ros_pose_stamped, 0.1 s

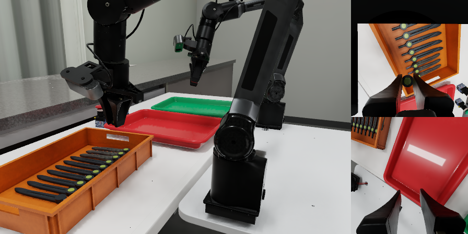R 212 -80 172, 6 43 -90, 41 -83 -38, 31. L 258 278 134, 15 -16 -98, 95 -24 19, 20. Camera -89 745 293, 39 -88 -27, -91 -41 0
right_pose: {position: {x: 0.2118, y: -0.0803, z: 0.1723}, orientation: {x: -0.954, y: -0.196, z: -0.073, w: 0.212}}
right_gripper: {position: 0.0305}
left_pose: {position: {x: 0.2577, y: 0.2776, z: 0.1335}, orientation: {x: 0.789, y: 0.605, z: 0.013, w: 0.108}}
left_gripper: {position: 0.0197}

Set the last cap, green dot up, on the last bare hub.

right_pose: {position: {x: 0.2347, y: -0.0915, z: 0.1599}, orientation: {x: -0.964, y: -0.198, z: -0.105, w: 0.146}}
right_gripper: {position: 0.0306}
left_pose: {position: {x: 0.2725, y: 0.3272, z: 0.1188}, orientation: {x: 0.803, y: 0.590, z: 0.084, w: 0.033}}
left_gripper: {position: 0.0146}
